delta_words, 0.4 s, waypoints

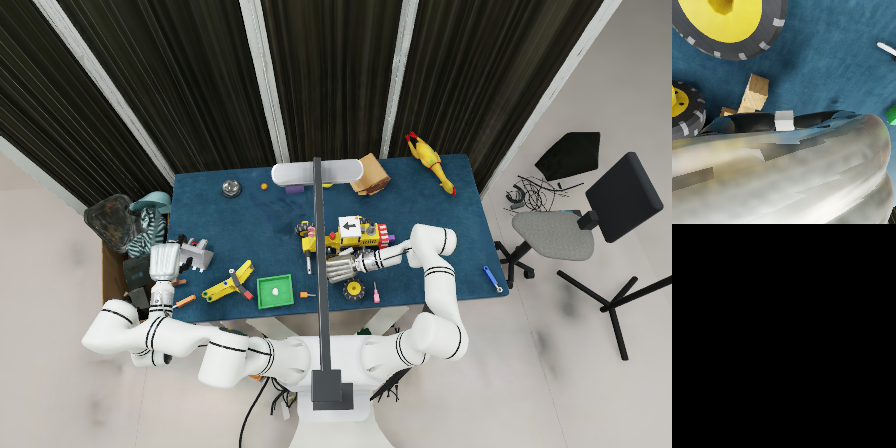R -11 1297 488, -17 93 31, -91 -3 -41, 15, tips -5 93 116, -20 109 146, -18 82 83, -33 77 73, -53 77 67. L -457 1114 477, 30 74 60, -18 -58 80, 43, tips -4 87 143, 13 125 161, 19 77 104, 39 77 99, 54 76 80. Camera 1356, 0 89 45, 100 0 0

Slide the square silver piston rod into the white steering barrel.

R right 6 away 7 cw 2 close 15t500500500 L right 0 tipaway 0 open 8t500500500i500499500r500500500
